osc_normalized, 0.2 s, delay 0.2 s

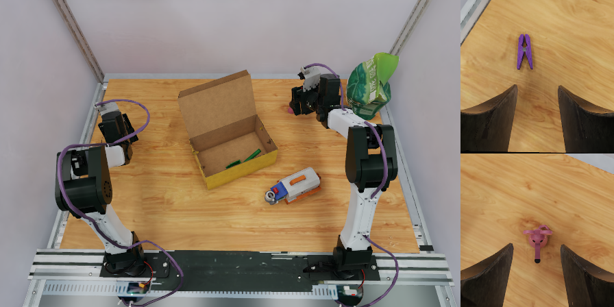R 564 -217 79, 78 38 -51, 44 -90 0, 57. L 440 420 48, 77 38 -51, 44 -90 1, 45. Camera -162 10 956, 50 2 -87, 1 -100 -1

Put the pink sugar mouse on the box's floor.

[0.000, 0.000, 0.000, 0.000, 0.000, 0.000, -0.30, 0.001, 0.008, -0.011, 0.000, 0.000, 0.000, -0.05]
